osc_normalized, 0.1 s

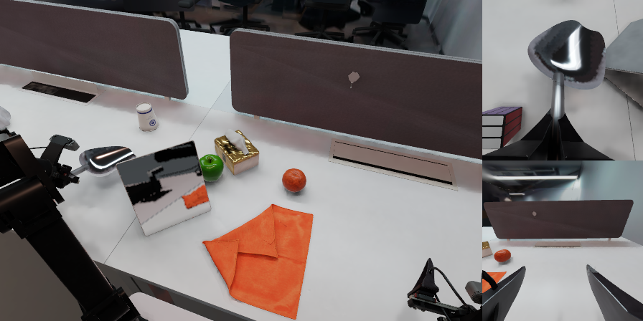R 246 -296 180, 100 2 3, 2 -100 1, 88. L 274 623 84, 53 -6 -84, -6 -100 3, 2. Camera -72 19 697, 66 21 -73, 30 -95 0

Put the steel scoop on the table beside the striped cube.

[0.000, 0.000, 0.000, 0.000, 0.000, 0.000, -1.00, -0.089, 0.007, -0.004, 0.003, -0.008, 0.022, 1.00]
